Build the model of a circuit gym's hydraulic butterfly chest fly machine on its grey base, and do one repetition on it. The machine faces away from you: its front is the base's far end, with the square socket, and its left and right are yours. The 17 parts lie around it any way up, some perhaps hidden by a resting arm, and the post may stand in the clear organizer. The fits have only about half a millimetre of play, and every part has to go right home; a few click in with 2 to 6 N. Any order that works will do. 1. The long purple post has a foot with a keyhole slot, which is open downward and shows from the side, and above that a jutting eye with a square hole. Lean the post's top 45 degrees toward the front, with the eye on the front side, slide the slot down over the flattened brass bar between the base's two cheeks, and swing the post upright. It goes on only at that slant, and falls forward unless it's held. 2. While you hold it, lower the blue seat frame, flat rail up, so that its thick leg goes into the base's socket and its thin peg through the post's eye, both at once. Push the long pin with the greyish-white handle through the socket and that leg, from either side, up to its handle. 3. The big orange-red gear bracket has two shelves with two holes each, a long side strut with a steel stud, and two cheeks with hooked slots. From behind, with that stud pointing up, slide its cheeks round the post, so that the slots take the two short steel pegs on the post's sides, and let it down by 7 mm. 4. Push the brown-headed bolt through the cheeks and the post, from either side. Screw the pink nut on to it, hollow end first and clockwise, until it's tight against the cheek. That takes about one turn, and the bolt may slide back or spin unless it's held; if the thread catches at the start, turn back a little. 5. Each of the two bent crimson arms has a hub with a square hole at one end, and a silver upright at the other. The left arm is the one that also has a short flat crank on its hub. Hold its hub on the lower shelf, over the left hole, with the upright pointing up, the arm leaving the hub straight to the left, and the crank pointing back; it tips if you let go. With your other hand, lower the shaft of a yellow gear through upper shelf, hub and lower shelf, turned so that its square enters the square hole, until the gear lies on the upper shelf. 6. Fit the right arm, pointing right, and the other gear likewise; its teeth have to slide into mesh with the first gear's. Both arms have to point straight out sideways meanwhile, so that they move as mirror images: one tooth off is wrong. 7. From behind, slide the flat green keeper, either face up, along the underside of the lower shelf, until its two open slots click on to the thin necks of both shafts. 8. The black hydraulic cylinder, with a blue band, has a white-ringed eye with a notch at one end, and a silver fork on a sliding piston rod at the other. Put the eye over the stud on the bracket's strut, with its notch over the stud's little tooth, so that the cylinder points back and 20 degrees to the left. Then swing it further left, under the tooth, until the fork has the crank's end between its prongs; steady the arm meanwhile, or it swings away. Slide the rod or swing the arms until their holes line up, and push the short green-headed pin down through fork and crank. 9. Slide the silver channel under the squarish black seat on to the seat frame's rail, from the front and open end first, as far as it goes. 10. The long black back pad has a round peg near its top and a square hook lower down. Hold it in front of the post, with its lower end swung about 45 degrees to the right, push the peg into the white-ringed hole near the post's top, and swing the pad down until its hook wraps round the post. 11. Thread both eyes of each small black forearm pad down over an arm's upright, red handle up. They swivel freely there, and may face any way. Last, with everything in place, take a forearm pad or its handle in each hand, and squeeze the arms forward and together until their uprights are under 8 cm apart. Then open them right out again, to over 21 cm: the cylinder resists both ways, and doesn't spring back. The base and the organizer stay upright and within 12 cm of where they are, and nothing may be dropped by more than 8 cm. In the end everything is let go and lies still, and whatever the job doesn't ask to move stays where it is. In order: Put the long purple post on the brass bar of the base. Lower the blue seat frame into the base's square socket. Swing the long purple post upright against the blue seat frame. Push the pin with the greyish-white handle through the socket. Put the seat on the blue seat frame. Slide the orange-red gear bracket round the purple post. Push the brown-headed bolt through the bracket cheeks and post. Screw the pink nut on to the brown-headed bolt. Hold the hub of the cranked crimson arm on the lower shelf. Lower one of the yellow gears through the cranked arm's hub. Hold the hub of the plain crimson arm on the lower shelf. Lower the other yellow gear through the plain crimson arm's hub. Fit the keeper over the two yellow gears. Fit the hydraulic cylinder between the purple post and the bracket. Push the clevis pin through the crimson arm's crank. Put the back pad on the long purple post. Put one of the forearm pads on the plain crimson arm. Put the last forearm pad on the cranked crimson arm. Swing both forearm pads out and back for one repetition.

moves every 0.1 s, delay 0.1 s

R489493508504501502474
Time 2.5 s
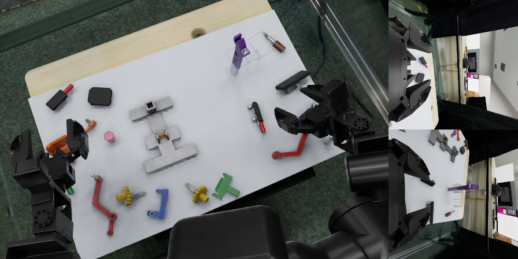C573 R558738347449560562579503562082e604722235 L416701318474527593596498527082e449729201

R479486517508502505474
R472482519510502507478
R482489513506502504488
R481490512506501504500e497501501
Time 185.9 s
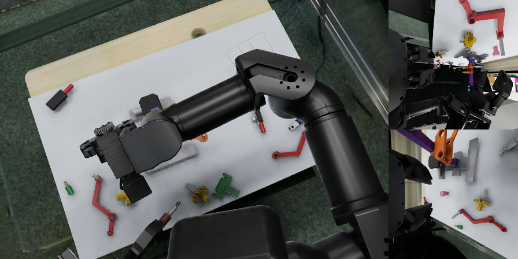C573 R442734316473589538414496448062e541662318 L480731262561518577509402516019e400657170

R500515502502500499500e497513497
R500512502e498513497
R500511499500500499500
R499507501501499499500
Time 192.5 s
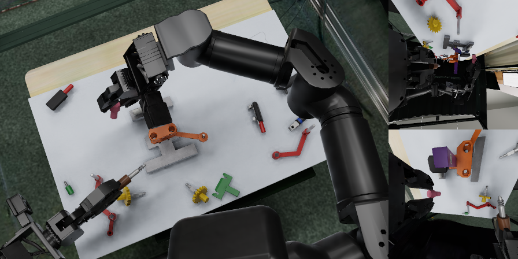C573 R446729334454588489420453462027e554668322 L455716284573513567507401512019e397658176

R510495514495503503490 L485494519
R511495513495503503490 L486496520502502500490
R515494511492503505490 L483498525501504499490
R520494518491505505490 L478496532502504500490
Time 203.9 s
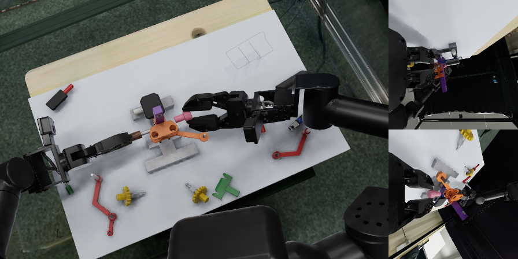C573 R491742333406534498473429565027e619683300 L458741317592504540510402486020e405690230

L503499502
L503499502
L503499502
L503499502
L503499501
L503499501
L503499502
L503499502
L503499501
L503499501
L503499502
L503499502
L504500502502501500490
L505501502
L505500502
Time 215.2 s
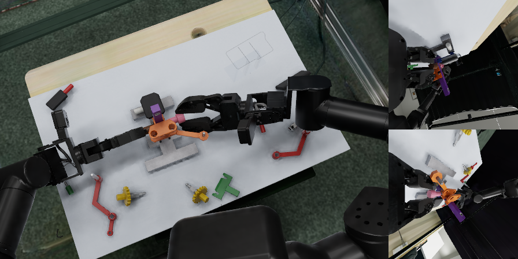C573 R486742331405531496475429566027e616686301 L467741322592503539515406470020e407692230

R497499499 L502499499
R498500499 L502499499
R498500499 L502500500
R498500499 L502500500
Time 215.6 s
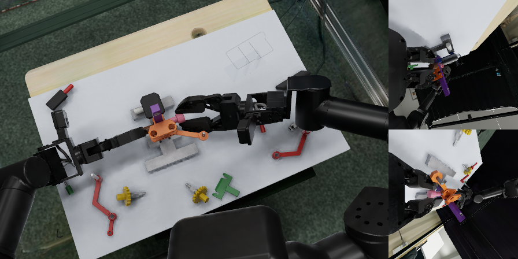C573 R486742331405531496475429566027e616686301 L467741322592503539515406471019e407692230

R498499499 L502499500
R498499499 L502499500
R498500499 L502500500
R498500499 L502500500
R498500499 L502499500
R498499499 L502499500
R498499499 L502500500
R498500499 L502500500
R498500499 L502499500
R498500499 L502500499506500501490
R498500499 L501500499511500503490
R498500499 L501501499512500504490
R498500500500500499490 L501501499512500504490
L501501500520501508490
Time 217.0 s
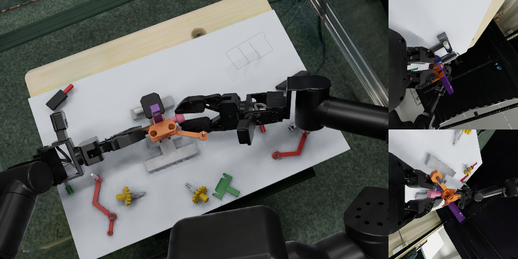C573 R486742331405531496474429566027e616686302 L466741322592501539520412457020e406693227

L502500500528501511490
L502500500531500512490
L502501500531500512490
R499500500 L502501500530501512490
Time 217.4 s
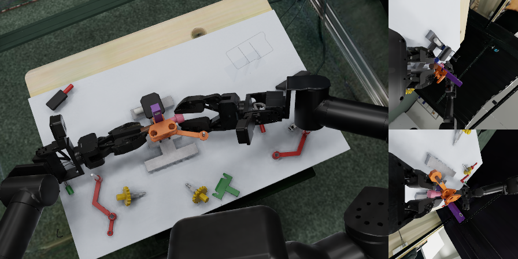C573 R486742331405531496474429566027e616686302 L466741322592501539532441426020e406696223

R499500500 L502500500530501512490
R499500499 L502500500530500512490e513518495
R498500500 L502501500530500512490e515520498
R499500500 L501501500517500506490
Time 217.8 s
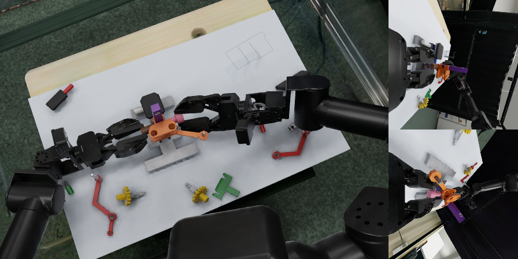C573 R485742331405532496474430566027e616686302 L466741322592502538538486409020e409701222

L501501500504500501490
hold
hold
hold
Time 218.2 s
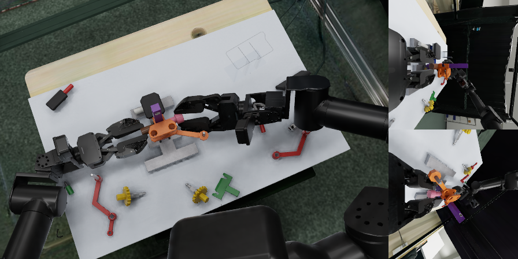C573 R485742331405532496474430566027e616686302 L466741322592501539539496408020e411703221

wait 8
L502501500500500500521
R500500501 L502501500500500500521
L501500500483499493517
R502501502 L499499500466498486508
R502501502 L497496500462499485500
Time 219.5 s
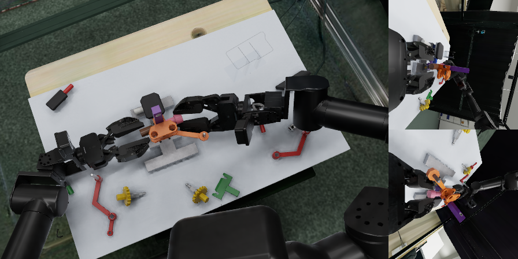C573 R485742331405531496474429566027e615686302 L467742322592502540539476411038e410702221

R502501502 L498495500463500485500
R502501502 L498495501463499485500
R502500502 L498496501463499484500
L497496502463499484500e504497516
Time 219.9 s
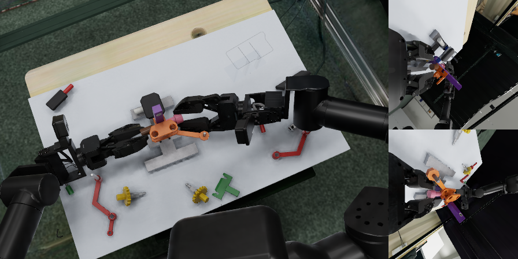C573 R485742331405531496474429566027e615686302 L467742321592503539530429436039e407697222

L498496503462499485500e508500521
L498493505463498484500
L497492506463498484500
L497494505479498491460
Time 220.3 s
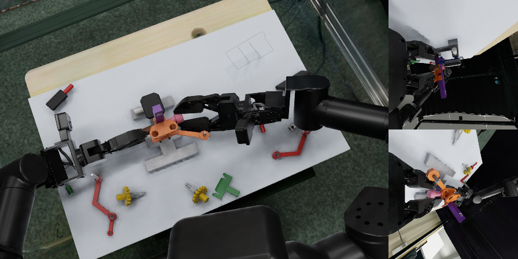C573 R485742331405531496474429566027e615686302 L468742320592503539506400494039e410696232

L497496505496499497460
L497498502501499499471
L498499502500499500481
L498499502500499500481
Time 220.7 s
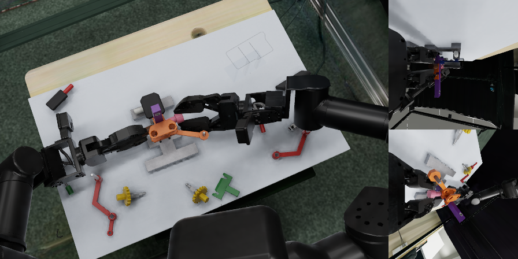C573 R485742331405531496474429566027e616686302 L467741321592503539501400505020e412696236

L498499502500499500481
R498501499 L498499502514500506490
R497500499 L498499502529500511490
R497500499 L499499501533500513490
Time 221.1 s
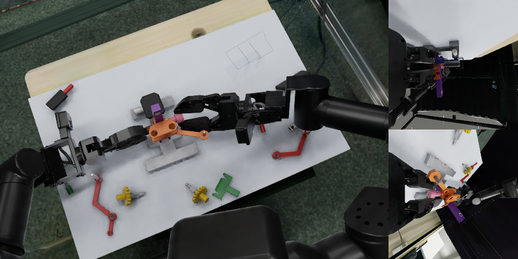C573 R485742331405531496474429566027e615686302 L467741321592503539507401491020e410696233

L499499501533500513490
L498499501533500513490
L498499500532500513490
L498498500532500513490e504513482
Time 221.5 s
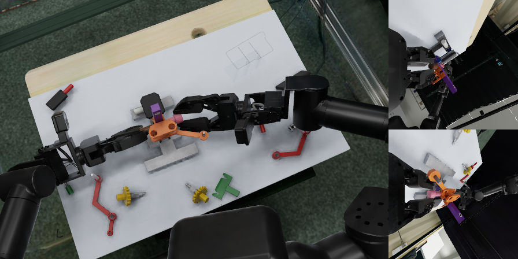C573 R485742331405531496474430566027e615686302 L467741322592503539525420446020e408698224

L499498500533500512490e507515485
R499500500 L499498500533500511490
L499498500532501512490
L499498500532501513490
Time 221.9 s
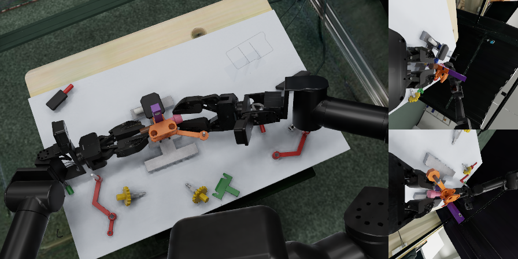C573 R484742331405531496474430566027e615686302 L467741322592502539537460416019e410703219

L499498500532500512490
L499499500519500506490
L499499500505500501490
L499498500
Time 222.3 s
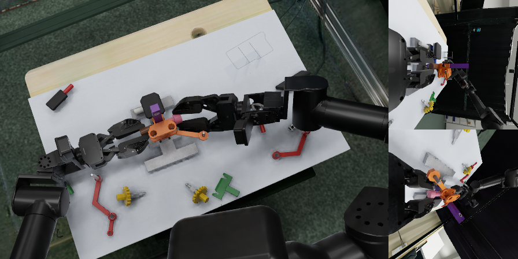C573 R484742331405531496474430566027e615686302 L467741322592501540540495408019e414707219

L499498500
L499498500
L499498500
L499498500
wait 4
R500500500500501499490 L500499500500500500521
R500500500 L500499500500500500521
R501499500 L500500500495500497517
R501500500 L498501501489500495508
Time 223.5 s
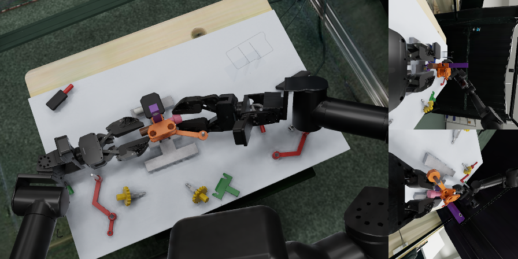C573 R484742331405532497474430566027e615686302 L467741322592501539539494408034e413706219

L498501501487500495500
L499501500487500495500
L500502500487500495500
L500502500487500495500
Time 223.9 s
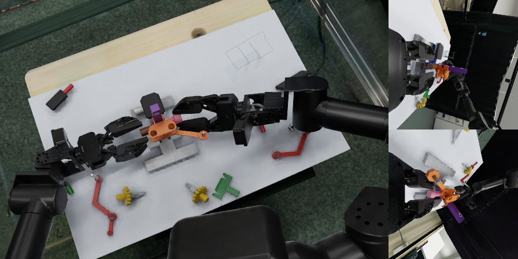C573 R484742331405532497474430566027e616686302 L467740322592500539538475411039e412705219

L500502500476499491500
L499502500464499486500
L499501500461500485500
L500500502462500486500
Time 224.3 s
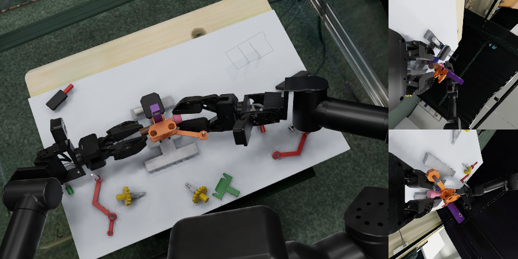C573 R484742331405532497474430566027e616686302 L467741321592500540530436430039e410702221

L499501502461500486500
L500501501461500485500e509499524
L499502502461499485500e513501528
L499499504462499484500
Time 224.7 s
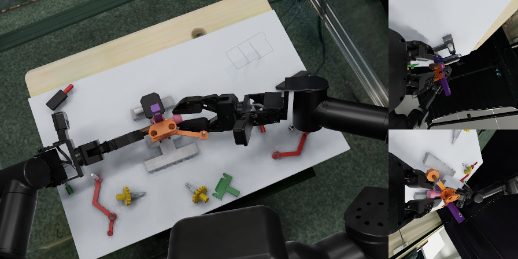C573 R484742331405532497474430566027e616686302 L467741321592502539511403479039e411699229

L498499503479499492460
L499500503495500499460
L499502500499500500471
L500502500499500500481
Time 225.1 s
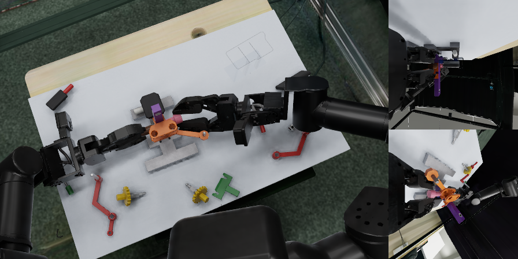C573 R484742331405532497474430566027e616686302 L467740322592501539500400504020e414698236

L500502499499500500481
L500502499499500500481
R499500500 L500502500513500506490
L500502500527500512490
L500501499532500514490
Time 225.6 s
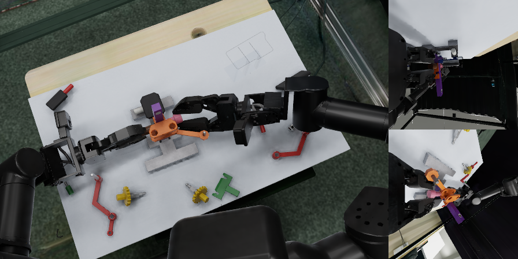C573 R484742331405532497474430566027e616686302 L467741322592501539505401490020e413699233

L500501499533500513490
L500502499532500513490
L500502499532500513490
R499500500 L499501499532500513490
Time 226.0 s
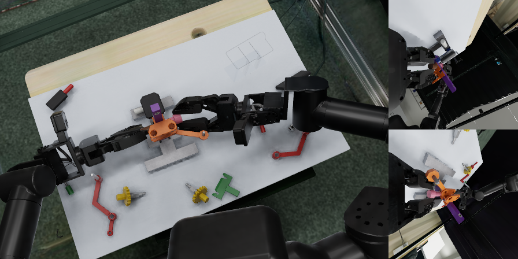C573 R484742331405532497474430566027e615686302 L467741322592501539524420445019e410701223

L499501499532500513490
L499501500532500513490e510515489
L499502500531500513490e514517492
L499501500531499512490
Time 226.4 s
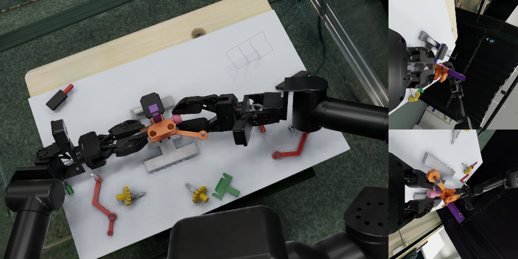C573 R484742331405532497474430566027e615686302 L467741322592501539536461415019e413706219

L499501500532499512490
L499501500518500506490
L499501500504500501490
hold
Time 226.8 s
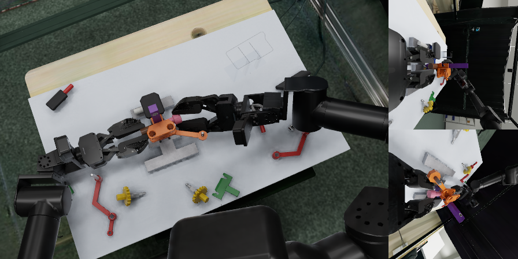C573 R484742331405532497474430566027e615686302 L467741322592500539539496408019e417710218

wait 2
R500499501501501497490 L499501500500500500521
R500498501502502495490 L499501500500500500521
R500498500502501497490 L499501501494500497517
L499501501489500494508
